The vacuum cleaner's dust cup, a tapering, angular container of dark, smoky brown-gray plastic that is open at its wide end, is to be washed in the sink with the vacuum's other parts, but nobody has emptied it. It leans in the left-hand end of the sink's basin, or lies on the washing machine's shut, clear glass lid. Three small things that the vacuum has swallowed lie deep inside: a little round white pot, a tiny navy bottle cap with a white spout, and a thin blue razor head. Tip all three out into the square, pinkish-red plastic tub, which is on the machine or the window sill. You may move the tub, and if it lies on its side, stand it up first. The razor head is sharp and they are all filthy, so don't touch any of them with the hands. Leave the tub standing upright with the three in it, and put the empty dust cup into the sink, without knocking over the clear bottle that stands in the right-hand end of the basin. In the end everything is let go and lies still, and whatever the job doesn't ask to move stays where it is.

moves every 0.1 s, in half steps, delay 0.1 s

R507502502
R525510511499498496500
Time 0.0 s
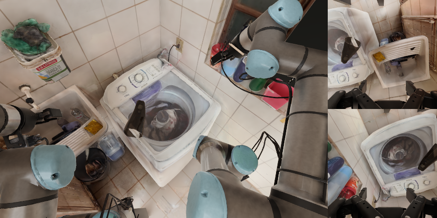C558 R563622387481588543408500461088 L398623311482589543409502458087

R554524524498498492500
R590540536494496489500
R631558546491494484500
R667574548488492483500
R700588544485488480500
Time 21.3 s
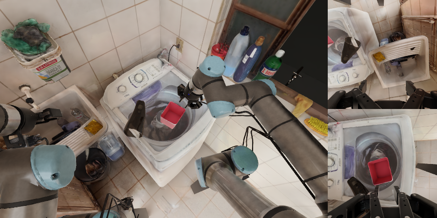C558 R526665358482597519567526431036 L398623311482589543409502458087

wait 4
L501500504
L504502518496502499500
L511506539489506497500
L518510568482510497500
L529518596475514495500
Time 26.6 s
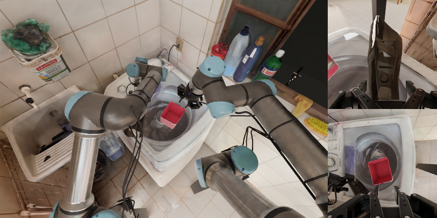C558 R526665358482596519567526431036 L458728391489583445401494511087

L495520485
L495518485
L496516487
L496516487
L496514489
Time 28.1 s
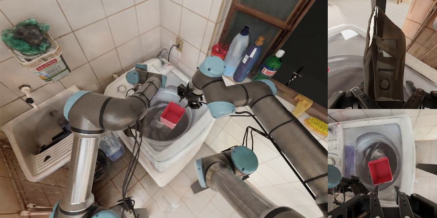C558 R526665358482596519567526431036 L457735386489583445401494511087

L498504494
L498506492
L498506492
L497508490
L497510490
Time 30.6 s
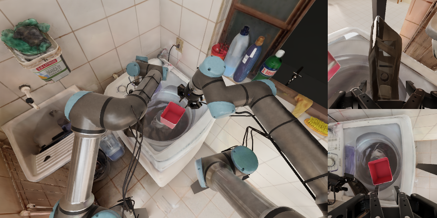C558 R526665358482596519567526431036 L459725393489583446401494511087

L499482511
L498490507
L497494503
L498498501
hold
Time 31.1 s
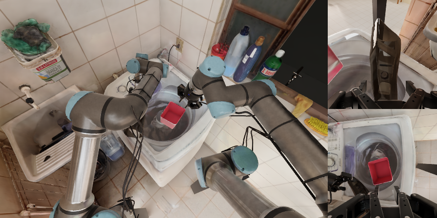C558 R526665358482596519567526431036 L459723395489583446401494511087

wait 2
L497502497501502497500
L496504493503502497500
L495510485508506493500
L495510478513508489500
L494514475515508487500
L495518472515508487500
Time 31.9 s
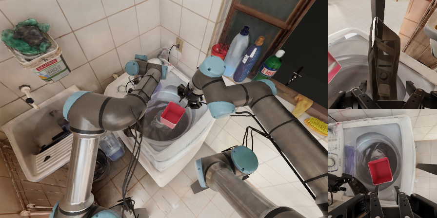C558 R526665358482596519567526431036 L458724393490585449401496513087

L495514478510506491500
L498516480508504491500
L498518482504504494500
L499518484505502496500
L499518485
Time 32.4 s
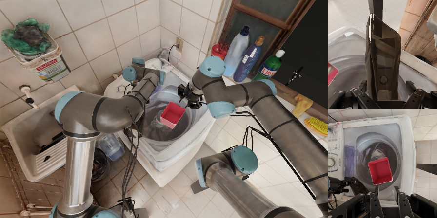C558 R526665358482596519567526431036 L457727389493588453401500516087

L498518488
L499516490
L501514491
L501512491
L501512491
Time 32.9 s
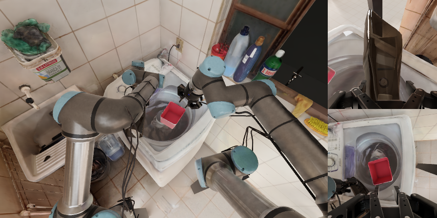C558 R526665358482596519567526431036 L457730388493588453401500516087

L502510493
L502510493
L503508495
L503506495
L503504495
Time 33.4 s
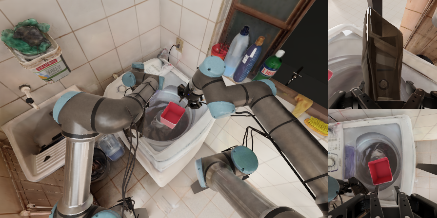C558 R526665358482596519567526431036 L457732386493588454401500516087

L503504497
L503504497
L503504497
L503504497
L503504497
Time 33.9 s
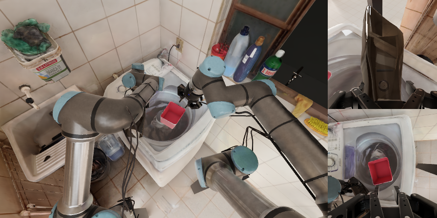C558 R526665358482596519567526431036 L457734386493588454401500516087

L503504497
L503504497
L503504497
L503506495
L503506495
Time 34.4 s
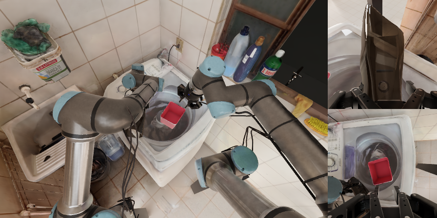C558 R526665358482596519567526431036 L457735385493588454401500516087

L503504497
L503502497
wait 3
L504498501
L503498501
hold
hold
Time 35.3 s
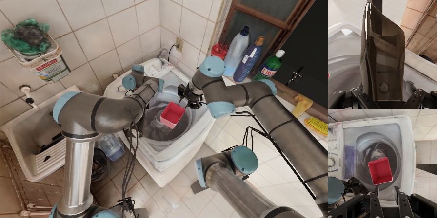C558 R526665358482596519567526431036 L457735385493588454401501516087

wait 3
L502494506493498504500
L504490511488494508500
L508486516483490512500
L509488520478488516500
L505492515483490512500
L504496511488494508500
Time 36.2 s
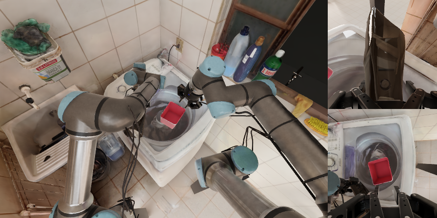C558 R526665358482596519567526431036 L458733387491585448401497513087

L502500506494496506500
hold
hold
hold
hold
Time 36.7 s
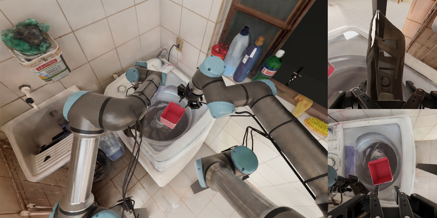C558 R526665358482596519567526431036 L458732388490583445401495510087

hold
hold
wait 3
L499502498
L498508494
L498510492
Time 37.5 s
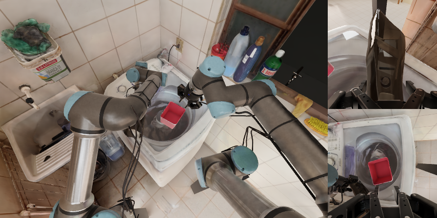C558 R526665358482596519567526431036 L458733388489583445401494510087

L498508494
L499504496
hold
hold
hold
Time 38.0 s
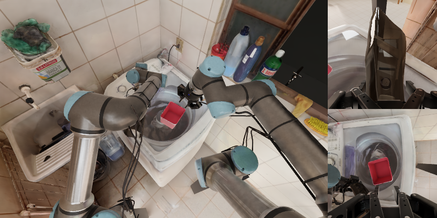C558 R526665358482596519567526431036 L458735387489583445401494510087

hold
hold
hold
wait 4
L500502500498500501460
L500502500498500501460
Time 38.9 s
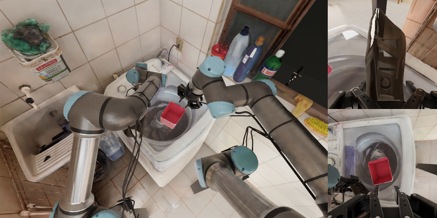C558 R526665358482596519567526431036 L458734387489583445401494510087

L500502500500500500460
hold
L500504500500500500460
L500504500500500500460
L500504500500500500460
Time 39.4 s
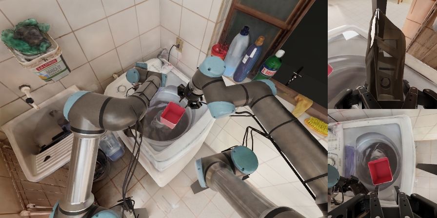C558 R526665358482596519567526431036 L458734387489583445401494510072

L500504500500500500460
L500504500
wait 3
L500500500497500499490
L500496500
L500486500494500500490
L499478498490500501490
L499468498488500502490
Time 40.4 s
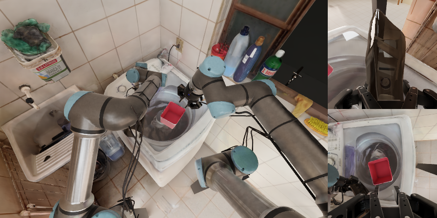C558 R526665358482596519567526431036 L458733387490582444401495511072

L499464498488500502490
L499460498485500501490
L499460498485500501490
L500468500490500501490
L500478500492500501490
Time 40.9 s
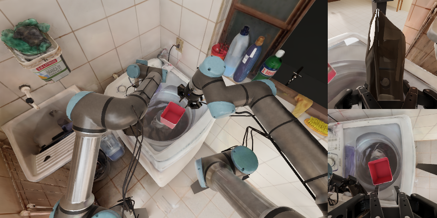C558 R526665358482596519567526431036 L458728387489577438401495511072

L500488500
L500494500
hold
hold
hold
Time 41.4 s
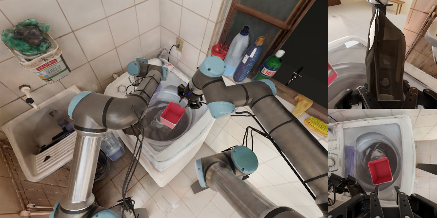C558 R526665358482596519567526431036 L458726387489576436401495511072

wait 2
L501498497500496500490
L502492493499488503490
L506484485497476505490
L509472476493460511490
L515460468490444516490
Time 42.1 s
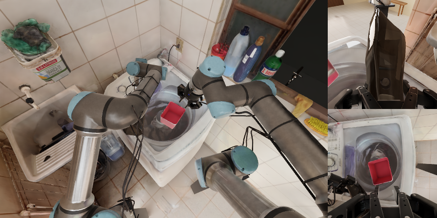C558 R526665358482596519567526431036 L458726386492575435400493505072

L519446462485428520490
L524434458479416526490
L528424457474406530490
L531414460466400532490
L533406466461396536490
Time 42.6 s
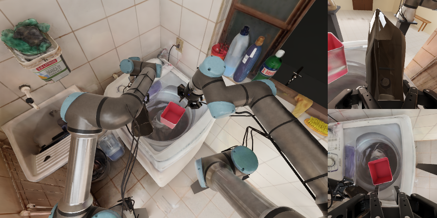C558 R526665358482596519567526431036 L461718380509569429406482471072

L535402472457394537490
L533398479453396536490
L531400486450402535490
L529404491450410533490
L524410496451418531490
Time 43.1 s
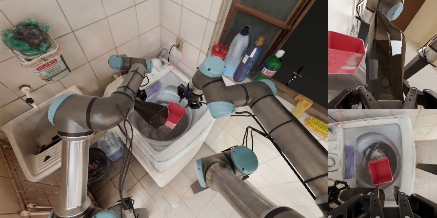C558 R526665358482596519567526431036 L467703376540556427443453433072

L520420502454430526490
L516434503461444521490
L510450505471460516490
L508466504482474510490
L503478503491484505490
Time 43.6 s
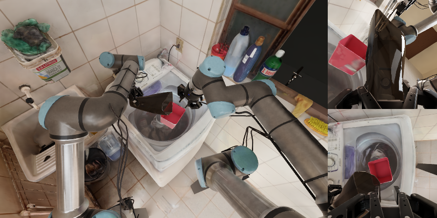C558 R526665358482596519567526431036 L469694376555547431470434431072

L503486501495492504490
L502492499
L500494500
L500496500
L500496500
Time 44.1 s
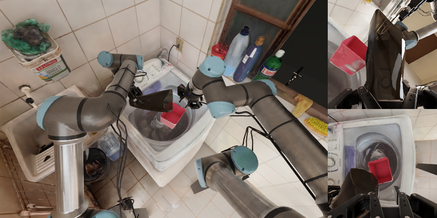C558 R526665358482596519567526431036 L469692376557546432475431432072

hold
hold
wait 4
L500502500502500506490
L501502502502500514490
L499502503504500530490
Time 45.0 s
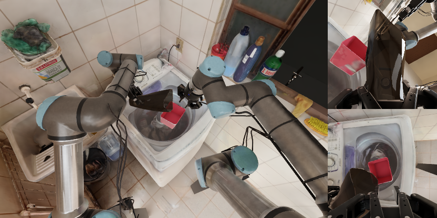C558 R526665358482596519567526431036 L469691376557547432475431432072

L499504503504498543490
L501498504505498553490
L506494504505498561490
L511484503506498557490
L517476501505498555490
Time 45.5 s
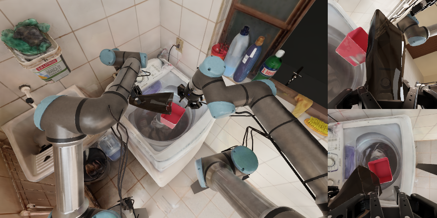C558 R526665358482596519567526431036 L469691377544561434493429430072

L521470499505498547490
L523466499505500541490
L525466498504500537490
L527464498503500535490
L527464498504500532490
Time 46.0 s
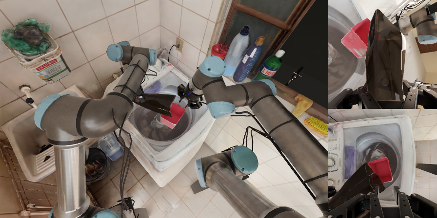C558 R526665358482596519567526431036 L473686377529571436510431428072

L527464498504500530490
L526464496504500530490
L528464497503500528490
L528464497503500528490
L528464497503500528490
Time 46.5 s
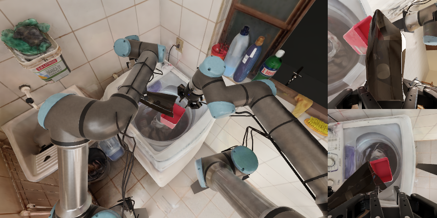C558 R526665358482596519567526431036 L477681377517576437521435427072

L528464497503500528490
L530464496502500527490
L530464496502500527490
L530464496502500527490
L530464496502500527490
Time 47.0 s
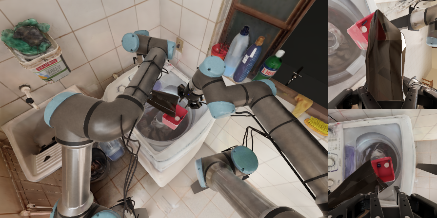C558 R526665358482596519567526431036 L481675376506578438530439426072

L530464496502500527490
L522474497502500520490
L516484497501500515490
L510494499501500508490
L506500498
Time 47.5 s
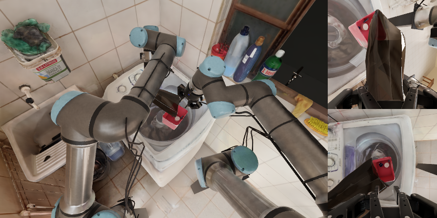C558 R526665358482596519567526431036 L484670376498579439536444425072

L504504499
L502504499
L500504500
L500504500
hold
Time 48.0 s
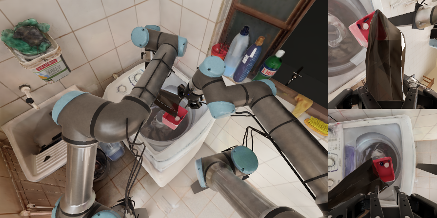C558 R526665358482596519567526431036 L485670376497579439536444425072

hold
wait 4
L496498501500498500490
L482498502503492501490
L461496504504482507490
L434496505508468510490
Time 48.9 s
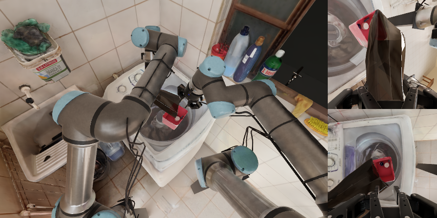C558 R526665358482596519567526431036 L484671376497579439537444426072

L407490505511454515490
L379488502515440520490
L354488497516428524490
L331488490518416528490
L312488479518406530490
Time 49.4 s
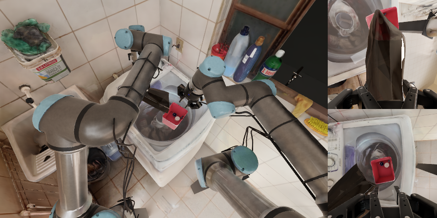C558 R526665358482596519567526431036 L469671376504583444559453435072

L296490468519396532490
L285492453519386532490
L277494436517380532490
L275496418517374532490
L277498403514368531490
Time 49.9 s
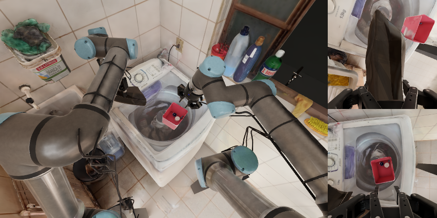C558 R526665358482596519567526431036 L435670370518590460594472479072

L282500386514366529490
L290502373513364527490
L303506361512364523490
L317508352511366522490
L334512348510370518490
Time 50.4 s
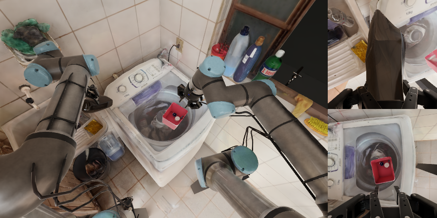C558 R526665358482596519567526431036 L403671352525595482588485545072

L353514346509376516490
L370514349508382512490
L389516353508390510490
L407516364507400508490
L422514378506412506490
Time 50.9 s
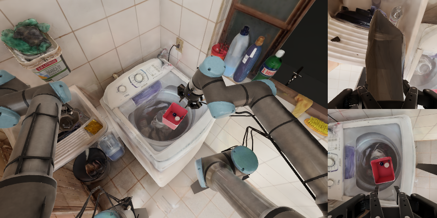C558 R526665358482596519567526431036 L384673332523597500551488585072

L439512396506426506490
L454510416506442504490
L469506438505458503490
L481504460503474501490
L488500477503484501490
